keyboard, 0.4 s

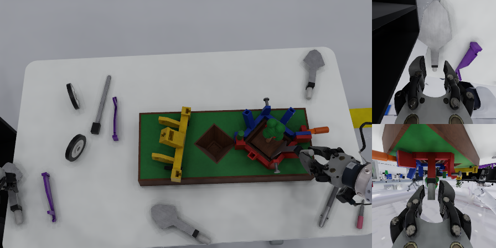R 301 873 291, -62 56 55, -66 -1 -75, 30. L -469 965 221, 3 100 -6, 94 0 35, 41. Camera 1019, 0 92 39, 100 0 0

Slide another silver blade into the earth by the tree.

L> f11 s1
